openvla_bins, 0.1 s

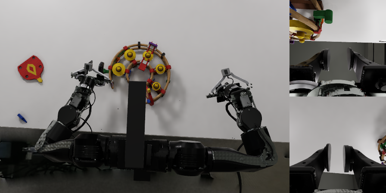R 309 -40 1434, -8 -32 94, -98 19 -2, 23. L -197 -133 1479, 19 -77 60, -98 -18 8, 37. Camera 1560, 0 -15 -99

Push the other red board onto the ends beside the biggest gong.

128 128 128 128 128 128 70 89 132 133 127 122 97 116
